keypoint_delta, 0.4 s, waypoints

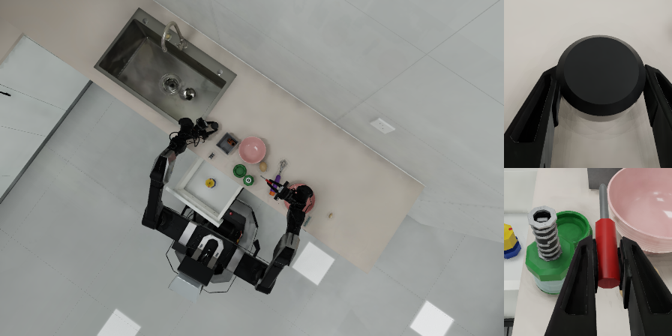R 87 1290 9, -78 26 57, 59 0 81, 11. L -209 1433 320, 81 46 36, 41 0 -91, 41. Camera 1478, 0 100 6, 100 0 0

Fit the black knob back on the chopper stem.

R500500500506500508493501491 L543372446497489505542478431
